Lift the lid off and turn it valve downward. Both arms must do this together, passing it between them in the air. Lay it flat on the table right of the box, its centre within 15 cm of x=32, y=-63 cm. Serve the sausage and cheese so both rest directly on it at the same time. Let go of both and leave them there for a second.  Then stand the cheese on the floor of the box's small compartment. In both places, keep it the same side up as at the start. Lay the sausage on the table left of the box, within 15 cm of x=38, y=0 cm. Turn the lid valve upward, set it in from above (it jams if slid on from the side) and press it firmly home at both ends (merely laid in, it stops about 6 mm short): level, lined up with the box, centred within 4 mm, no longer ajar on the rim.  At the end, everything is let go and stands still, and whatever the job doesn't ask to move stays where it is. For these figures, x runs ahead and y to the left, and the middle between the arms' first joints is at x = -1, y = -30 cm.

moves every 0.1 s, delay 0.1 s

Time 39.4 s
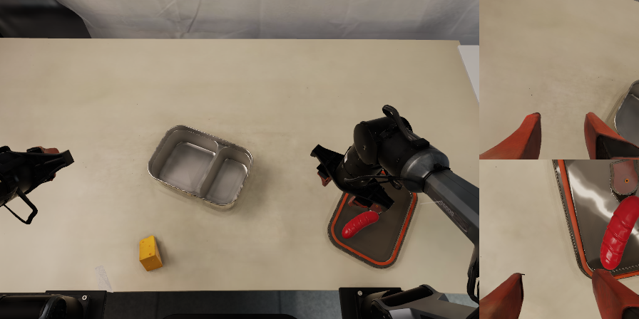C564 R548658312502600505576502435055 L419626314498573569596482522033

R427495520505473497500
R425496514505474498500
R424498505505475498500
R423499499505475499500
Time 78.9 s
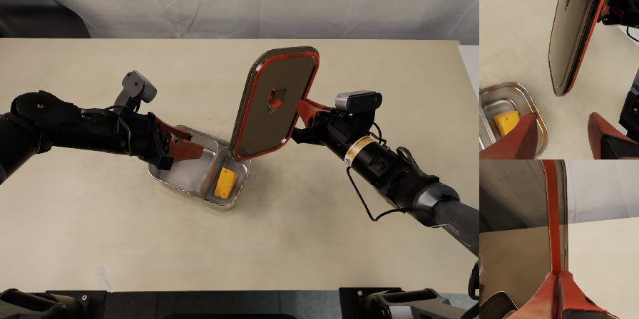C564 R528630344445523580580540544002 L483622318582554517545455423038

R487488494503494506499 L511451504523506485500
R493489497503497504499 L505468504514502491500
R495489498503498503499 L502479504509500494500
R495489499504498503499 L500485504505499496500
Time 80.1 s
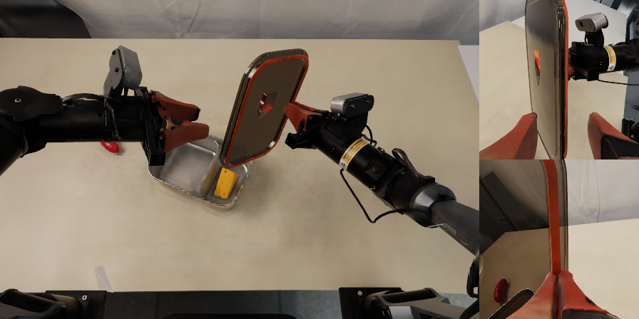C564 R523628341438518576574544550002 L487607319591536521533469411038

R500498500
hold
hold
hold
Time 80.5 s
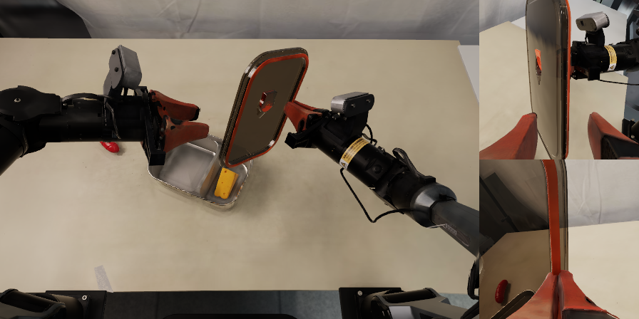C564 R523627341437518576574544551002 L487607319591536521533469411038

L502502500501498501500
L505503500501495503500
L509506501502489507500
L512511500502484510500
L512513501503481511500
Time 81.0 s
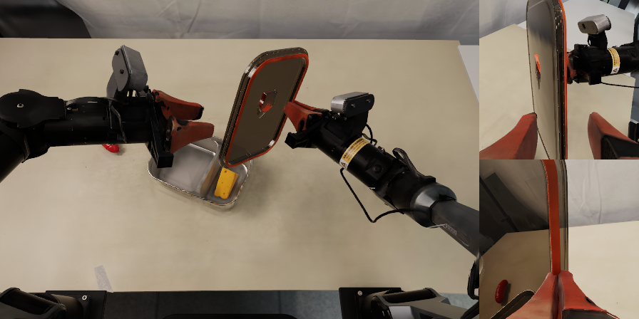C564 R523627341437518576574544551002 L489606319588538528539474412038

L510513502504480510500
L507509503504482508500
L506507503504484506500
L506505504503488504500
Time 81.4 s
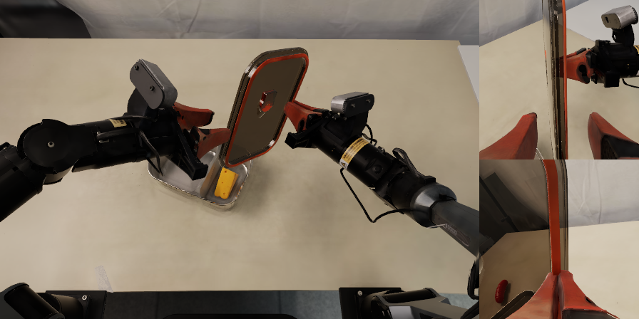C564 R523627341437518576574544551002 L494608318577545545557483419038

L507504505503490503500
L509505508503494502500
L512506511502496500500
L515508513502498500500
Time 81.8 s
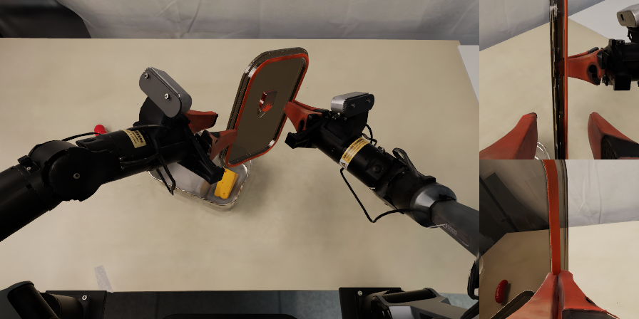C564 R523627341437518576574544551002 L496610319571547553564487425038

L516509514
L513507512
L510505509
L507503506
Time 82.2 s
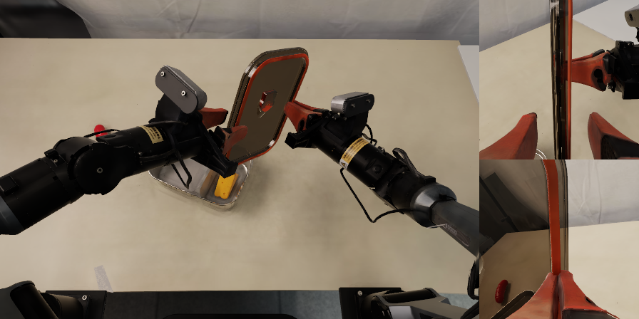C564 R523627341437518576574544551002 L499612322570547553565487425038

L505501505
L504501504502499500461
L503501503502499500461
L503501503502499500476
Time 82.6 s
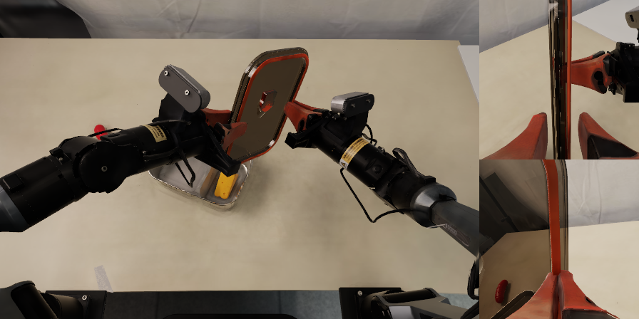C564 R523627341437518576574544551002 L500612323570546554565487425019

L504502502501500500487
L504502502501500500487
L503502501501500500487
L502502501
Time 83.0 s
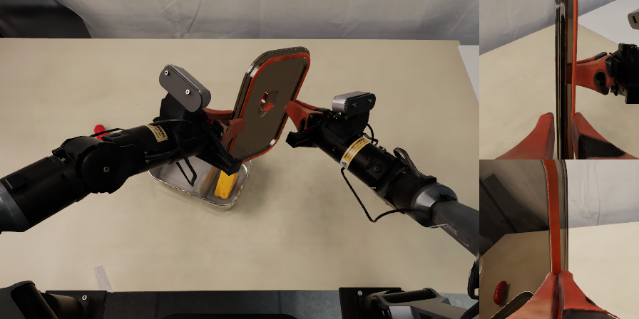C564 R524627341438517577575543550002 L501612323570545555566488426014

hold
hold
R498500499
R498500499
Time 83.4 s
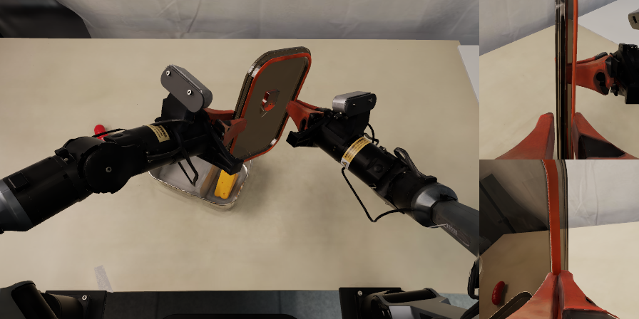C564 R524627342439518577575543550002 L501613323570545555566488426014

R498500499
R498500499
R498500499
R498500499500499501539
R498499499500499501539
R500500500501500500527
R503503501500501498508 L498497500
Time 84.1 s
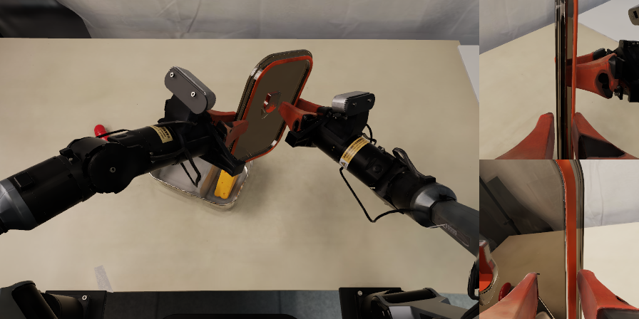C564 R523626341437516576573545551035 L502614323570546554565488425014

R503503501 L498496499
R503503501 L498497500
R503503501 L498497500
R506502497 L498497500
R510501492 L498497500
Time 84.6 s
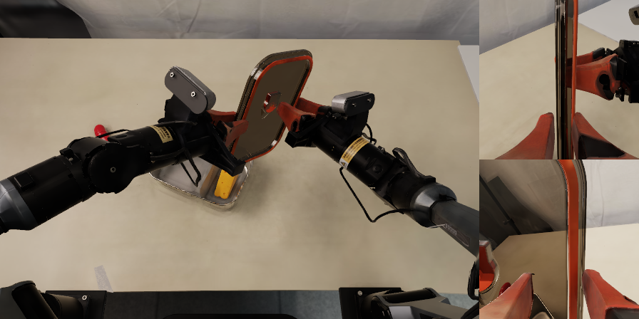C564 R523626341437516576573544552040 L502614323570546554565488425014

R518499482 L498498500
R524499473
R526501475496506500460
R525503479495510500460
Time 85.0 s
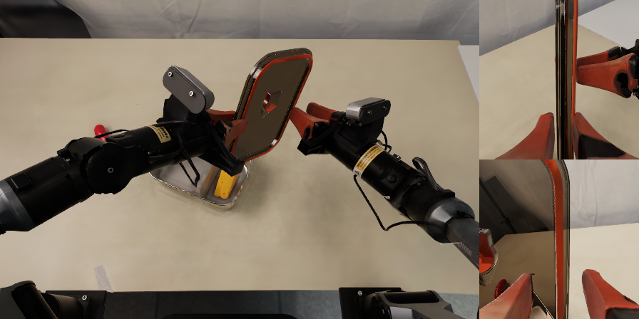C564 R529625336439517577575542550032 L501613323570545555565488425014

R526510489490518500475
R529519496484525500495
R527530493477527502500
R525538485472527504500
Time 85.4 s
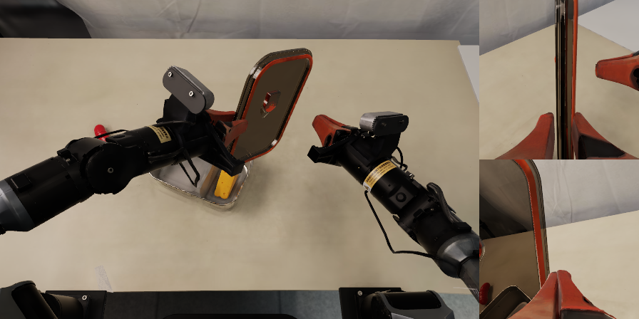C564 R536626332454525585584544533000 L501613323570545555565488425014

R517547470467523506500
R511553458463520507500
R503554446461514507500
R497553438460510507500
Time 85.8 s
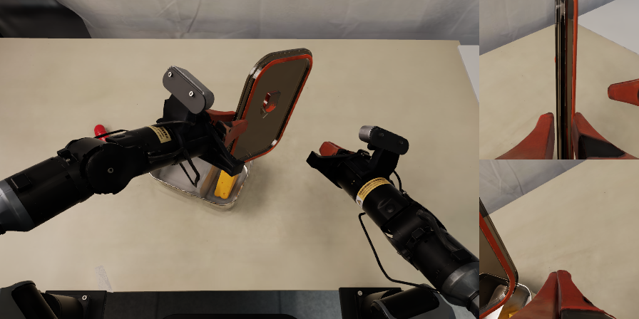C564 R541639323472552581585552496000 L501613323570545555565488425014

R492547434462504506500
R489542432464500505500
R490531445473498503500
R493522457480498502500
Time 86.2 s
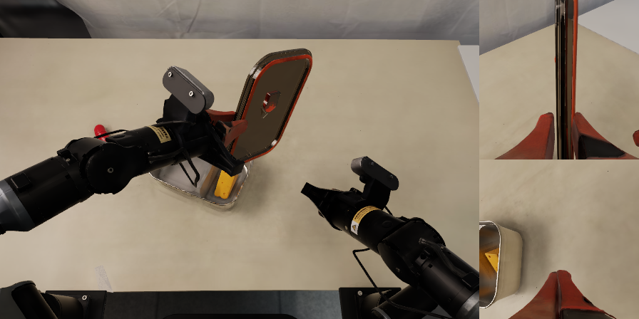C564 R537654301471580553581550470000 L501613323570546554565488425014

R498513475488499501500
R500508487493501501500
R501505493496501500500
R502504495
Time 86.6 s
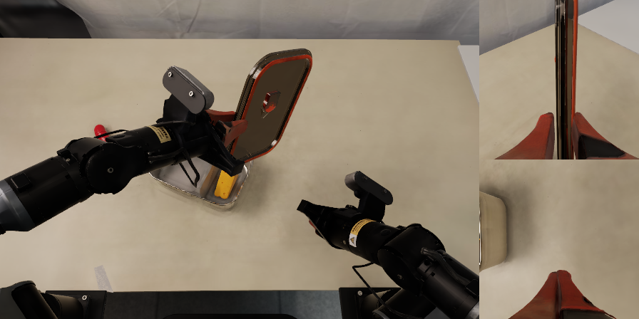C564 R536656296469583546581548467000 L501613323570546554565488425014

R502504496
R502504496
R502503497
R502503498
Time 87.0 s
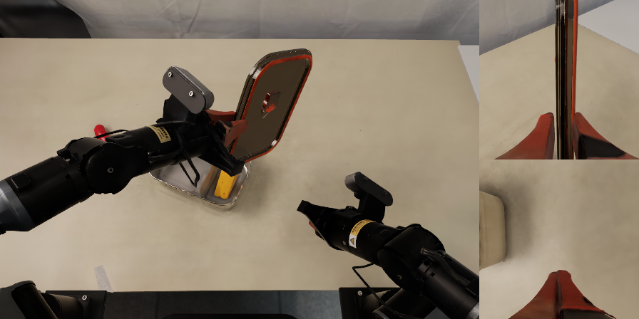C564 R536656295469584545581548465000 L501613323570546554565488425014

R502502499
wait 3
L500500499504501502490
L501501499508502503490
L500503499517504507490
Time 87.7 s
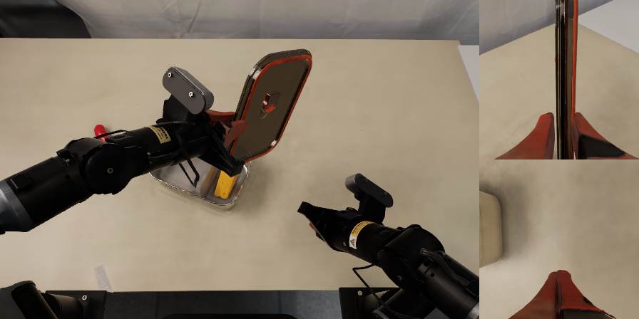C564 R537657295470584544581547465000 L501614323570546555565489425014

L500503499525505510490
L497503500531505513490
L495503500535505515490
L490506500535503519490
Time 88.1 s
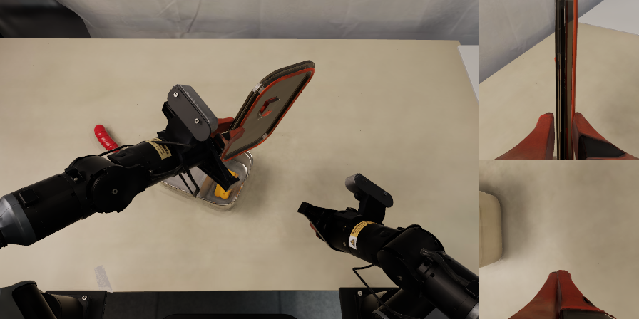C564 R537657295470584544581547465000 L500617322568540561560516422014

L487510500534501521490
L481521501530500524490
L477531500526499527490
L474538498523500530490
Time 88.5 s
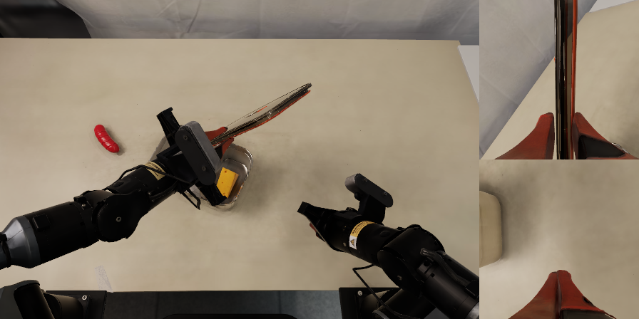C564 R537657295470584544581547465000 L495623322562534571547556432014

L472541497521499532490
L469541497520500533490
L467540497519500534490
L467534497518501533490
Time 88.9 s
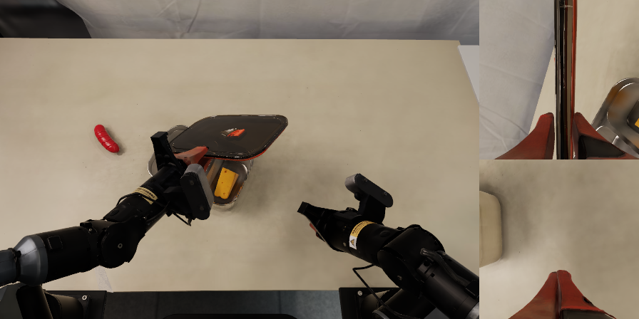C564 R537657295470584544581547465000 L484636320549537579521582448014

L467529496517501533490
L474520497514501526490
L481514498511501519490
L491507499506501511490
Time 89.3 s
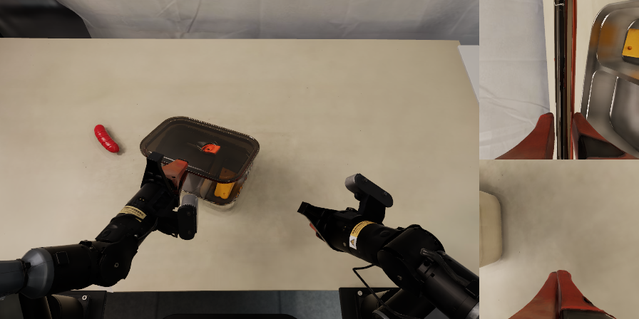C564 R537657295470584544581547465000 L474645319538539584491592462014

L497503500504501505490
L500502500502501502490
hold
L502502500
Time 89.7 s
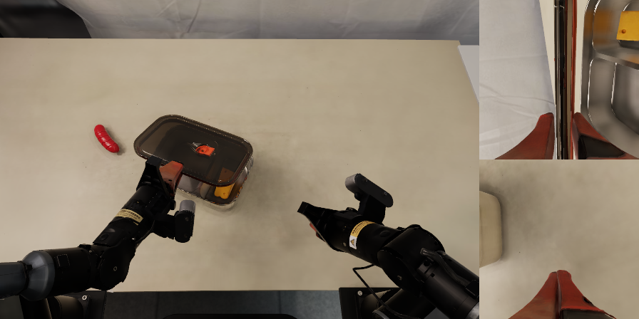C564 R537657295470584544581547465000 L472645318536538585486592465014

L502501500
hold
hold
hold
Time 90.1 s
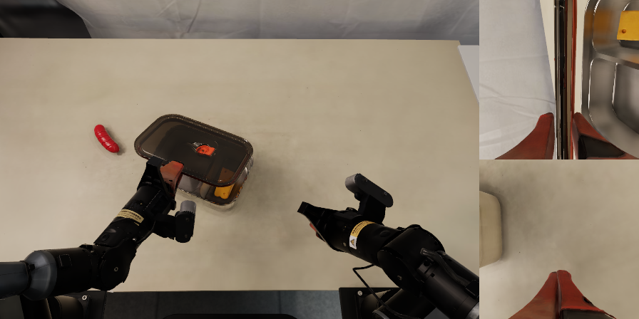C564 R537657295470584544581547465000 L472646319536538585485593465014

hold
hold
hold
L500504500
L500507501
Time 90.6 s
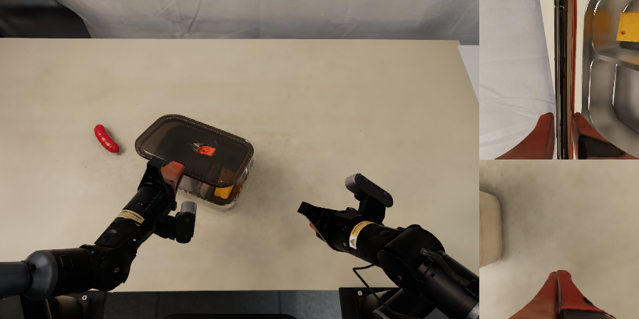C564 R537657295470584544581547465000 L472646318536537585485593466014

L501513502500499501490
L502518502
L502518503
L502517504
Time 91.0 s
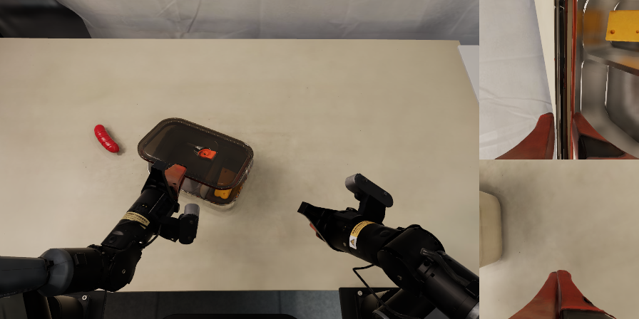C564 R537657295470584544581547465000 L472651319535538585484592465014

L503513505
L502510506
L500508505
L499507505
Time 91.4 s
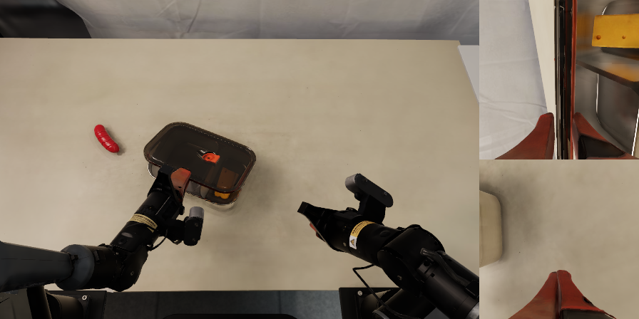C564 R537657295470584544581547465000 L474656320536538585483592466014

L498506504
L498505503
L497505502
L497504501
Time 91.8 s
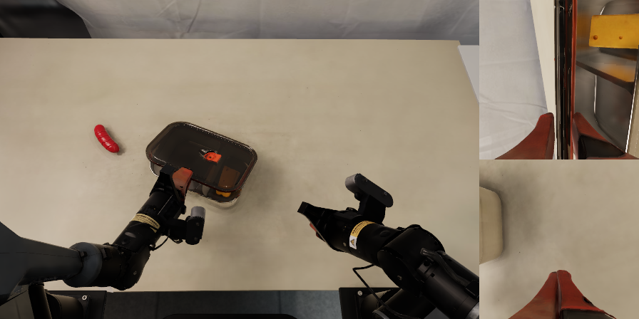C564 R537657295470584544581547465000 L475657320537537585484593467014

L496504501
L496503501
L496504501
L496504501
L497503501
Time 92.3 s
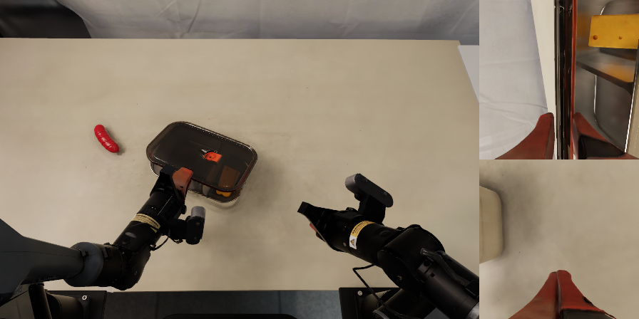C564 R537657295470584544581547465000 L475657321537537586485593467014

L497503500
L497503500
L498503500
L498503500
L498503500
L499503499
L499502499
L499502499
L499502499
L499502499
L499502499
L499502499
L499502499
L499502499
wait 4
L500501500500500500514
L500501500500500500512
L501500500500500500509
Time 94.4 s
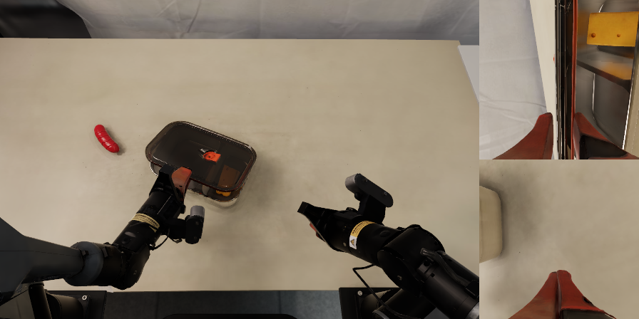C564 R537657295470584544581547465000 L473658320535539585483592465020

L504492503503500498500
L505490503504500497500
L505490504504500497500
L504491504504500497500
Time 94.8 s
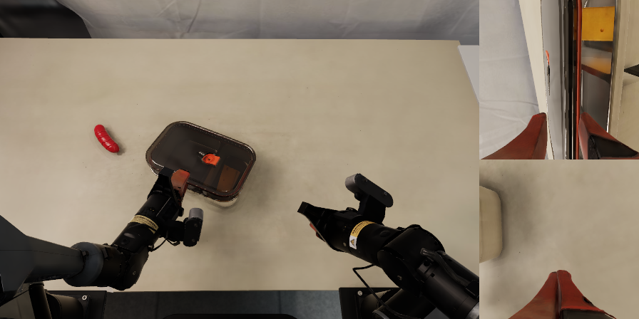C564 R537657295470584544581547465000 L472660320534541585482591463024

L504493503503500498500
L504499501
L502505499499500499500
L501510496
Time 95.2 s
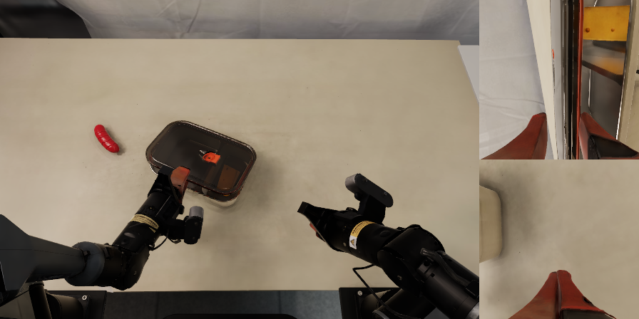C564 R537657295470584544581547465000 L473659321534538586484593466024

L501514495497501500500
L500513492
L498511489498502501500
L495508484
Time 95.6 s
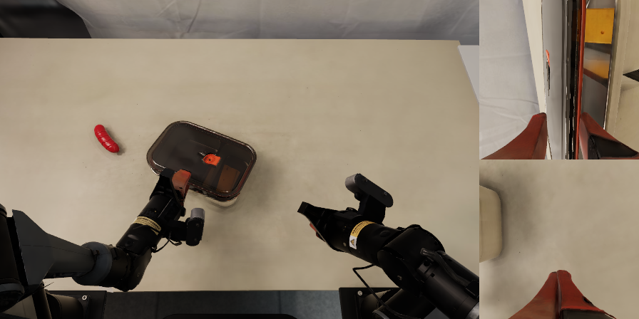C564 R537657295470584544581547465000 L473662320534539586485592464024

L491507481
L489506480
L488504480
L489504484
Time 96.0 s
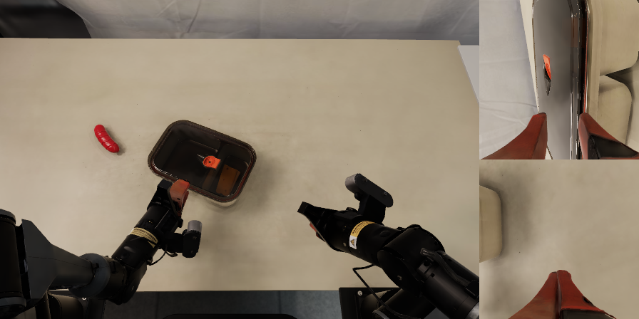C564 R537657295470584544581547465000 L472663314536539585483592465024

L490503488
L492502493
L494502495
L495501497
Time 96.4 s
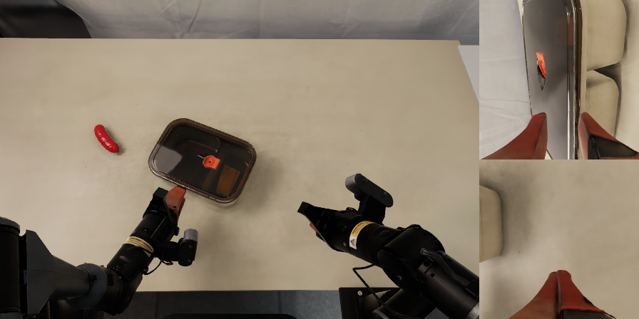C564 R537657295470584544581547465000 L471663312535539585483592465024

L495502497
L495502497
L495502497
L496501498
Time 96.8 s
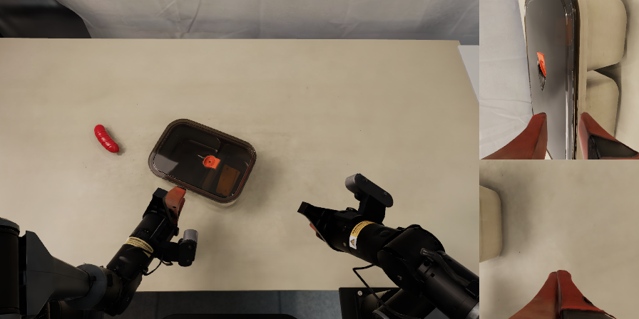C564 R537657295470584544581547465000 L470663311535539585483592465024

L498501499
L499502499
hold
hold
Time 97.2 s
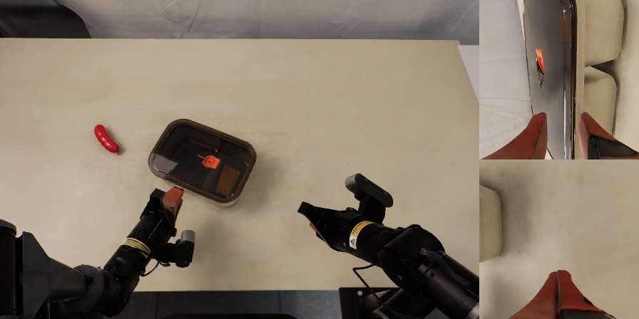C564 R537657295470584544581547465000 L470663311535539585483592464024

L499495496
L498489493
L509489490494502501475
L521494489488505501475
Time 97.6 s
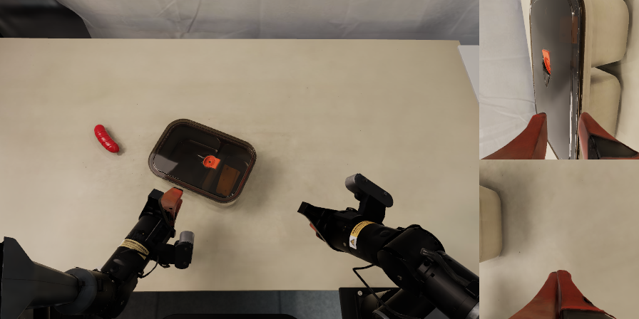C564 R537657295470584544581547465000 L470660310536539585484592464018

R497497503499501500500 L542502497481511501489
R494494505497502501500 L558507506478516501500
R480485518491508501500 L554505520478519504500
R467478529484513501500 L546502528481521508500
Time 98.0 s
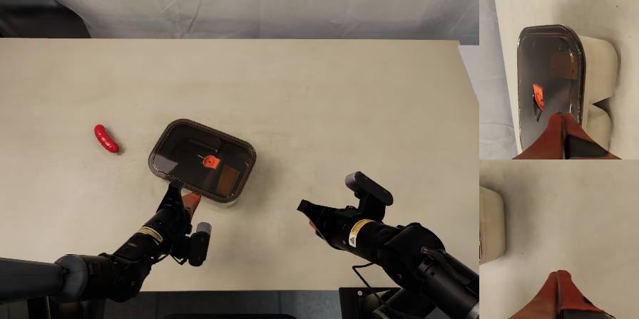C564 R536655296470585544580547464000 L482661310543555571481583447000

R452480540479519501500 L519501539484519515500
R445485546477521499500 L498501546486517520500
R440499546476523497500 L471500549488513524500
R439511544476524495500 L453499549489509526500
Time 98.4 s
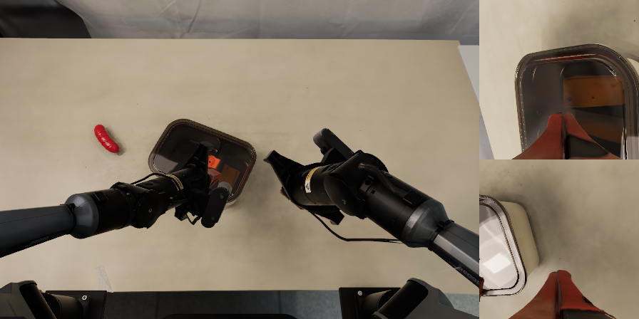C564 R518649312479594527569533436000 L487660325545575549459566437000

R443524537479524494500 L439500544491505527500
R448534531482522493500 L434501539491501525500
R464537519487517494500 L445508527493500519500
R477536511491511496500 L457515518495500514500
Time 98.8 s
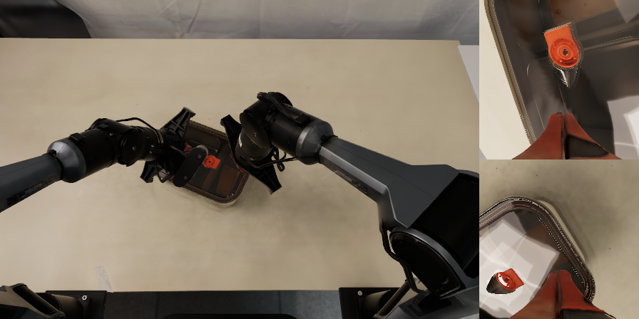C564 R501656324489599513554517418000 L470659337528587541443549434000

R489529503495506498500 L475519510497501508500
R494524500498503499500 L487520506499501505500
R497521497498502499500 L492520501498501504500
R500522494497501498500 L493520498497501503500
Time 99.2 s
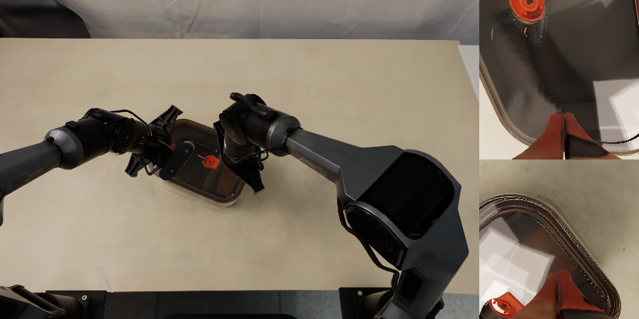C564 R498665325493599508549510414000 L462664340520590538440542432000

R505525490494501495500 L492521493495501504500
R509530485492501493500 L489525487492501505500
R513535482490501491500 L487530480488501506500
R515537479489501491500 L485531476486501507500
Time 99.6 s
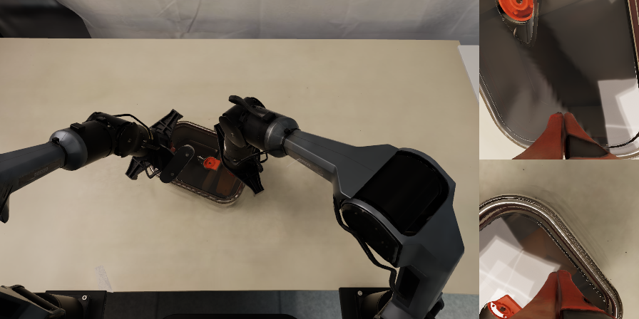C564 R499667325494600507549509413000 L462667339519591537439541432000

R516538478488501490500 L482536471484501509500
R516539478488501490500 L480541465481501510500
R516539478488501490500 L478544460478501511500
R515538478488501490500 L475547454475501512500
R515537478489501490500 L474547453475501512500
R515536478489501491500 L474547451475501513500
R515536479489501491500 L474547451475501513500
R515537479489501490500 L474546451475501513500
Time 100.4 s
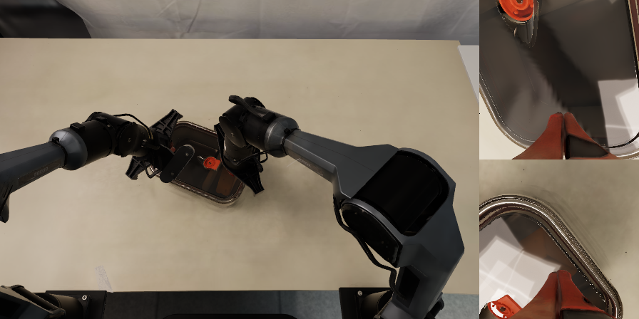C564 R499667325494600507549509413000 L462667339519591537440541431000

R515537478489501490500 L473546451475502513500
R515536478489501491500 L473546452475502513500
R515536478489501491500 L473546452475502513500
R515537479489501490500 L473546452475502513500
R516538478488501490500 L474546451475502513500
R515537478488501490500 L474546451475502513500
R515536479489501490500 L473546452475502513500
R515536479489501491500 L473546452475502513500
R515536478489501491500 L473546452475502513500
R515536479489501491500 L474546451475502513500
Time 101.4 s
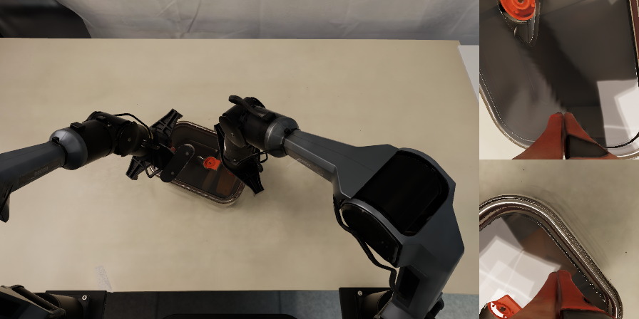C564 R499667325494600507549509413000 L462667339519591536440540430000

R512532482490501492500 L476543457478502511500
R509527485492501494500 L478539462481502510500
R503515491496500497500 L484529474487502508500
R497503497499500500500 L490518487493502505500
R500489500500501500500 L494506496497502503500
R502474503502503501500 L499494505502502501500
R519466507503507502540 L494480505502500501540
R536460512505512503540 L490465507504498500540
R556466514506516503540 L471455507505493500540
R569474511506519503540 L455453506505489500540
